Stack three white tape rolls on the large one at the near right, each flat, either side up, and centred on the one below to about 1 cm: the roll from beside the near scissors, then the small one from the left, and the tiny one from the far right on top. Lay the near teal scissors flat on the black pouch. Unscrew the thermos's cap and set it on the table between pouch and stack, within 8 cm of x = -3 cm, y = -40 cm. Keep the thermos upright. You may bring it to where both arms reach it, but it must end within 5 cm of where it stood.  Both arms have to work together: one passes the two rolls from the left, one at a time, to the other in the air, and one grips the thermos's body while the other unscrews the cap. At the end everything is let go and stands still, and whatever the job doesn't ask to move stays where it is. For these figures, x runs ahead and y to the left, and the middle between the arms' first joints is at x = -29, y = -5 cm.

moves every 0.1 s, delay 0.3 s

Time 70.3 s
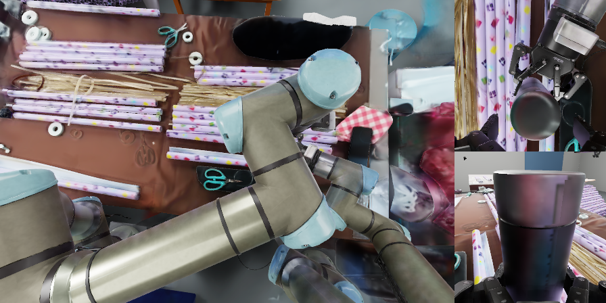C581 R530671287419537546549500587066 L532641285499600499490499401088

L500514501
L500513501
L500508501
L500507501
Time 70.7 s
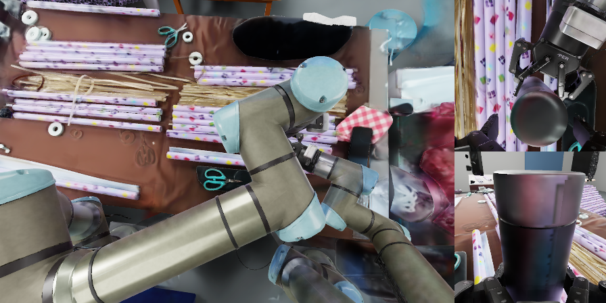C581 R530671286419537546549500587066 L531646285499600499490499401088

L500506501
L500505501500500500460
L500502501500500500460
L500501501500500500460
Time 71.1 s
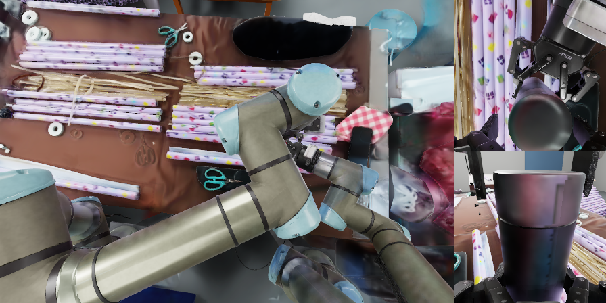C581 R530671286419537546549500587066 L531649285500600500490500401088

L500500502501500500460
L500499501501500499460
R501498499 L500499501501500499460
R500497499 L500498501500489500460
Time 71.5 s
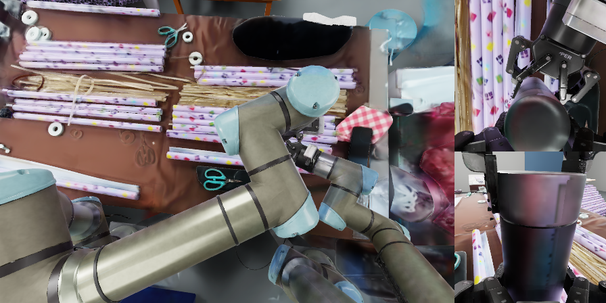C581 R530671287419537546549500587066 L531650285499600499490499401067

R500497500 L500498501500477500490
L500500502500461500490
L500500502501453500490
L500499503501448500490
